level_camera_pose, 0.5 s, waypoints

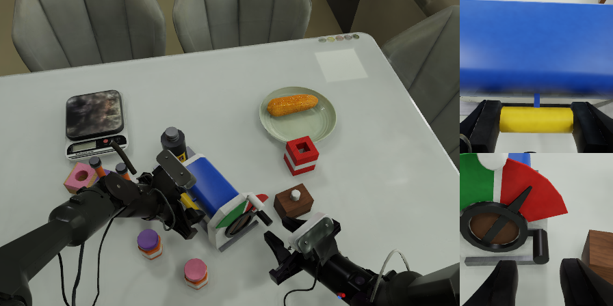R 94 668 293, -58 42 70, 78 1 63, 30. L -83 672 351, 48 79 38, 62 0 -78, 48. Camera 743, 0 82 58, 100 0 0
R524667323442542570578501563030 L479668338548579538562500422048

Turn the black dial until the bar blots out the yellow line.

R547649337468542585594501534031 L488652344548579538562500422036
